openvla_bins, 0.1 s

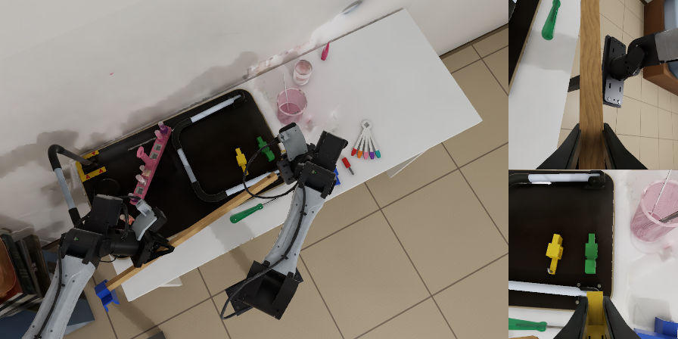R 83 -38 1103, -33 -31 89, 87 -48 16, 12. L -214 189 1047, 76 19 62, 49 47 -74, 16. Camera 1249, 0 -26 -97

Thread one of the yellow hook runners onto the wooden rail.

134 127 124 129 127 127 0 128 128 128 128 128 129 0
